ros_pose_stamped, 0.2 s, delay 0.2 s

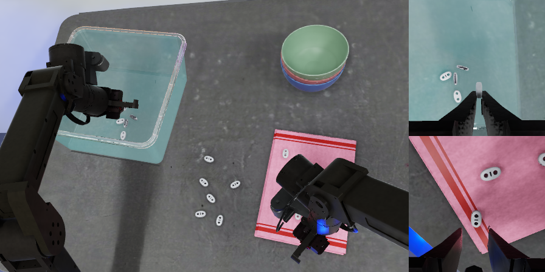R 211 -95 52, 0 1 -100, 78 -62 -1, 25. L 458 328 127, 40 -16 -90, -19 -98 9, 5. Camera 2 -7 844, 47 17 -87, 7 -99 -15
right_pose: {position: {x: 0.2105, y: -0.0954, z: 0.0518}, orientation: {x: -0.901, y: -0.434, z: -0.001, w: 0.004}}
right_gripper: {position: 0.0252}
left_pose: {position: {x: 0.4581, y: 0.3280, z: 0.1274}, orientation: {x: 0.972, y: -0.083, z: 0.210, w: 0.062}}
left_gripper: {position: 0.0050}

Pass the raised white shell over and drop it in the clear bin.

right_pose: {position: {x: 0.2088, y: -0.0984, z: 0.0497}, orientation: {x: -0.902, y: -0.432, z: 0.004, w: -0.003}}
right_gripper: {position: 0.0264}
left_pose: {position: {x: 0.4864, y: 0.3559, z: 0.0541}, orientation: {x: 0.979, y: -0.082, z: 0.186, w: 0.017}}
left_gripper: {position: 0.0000}
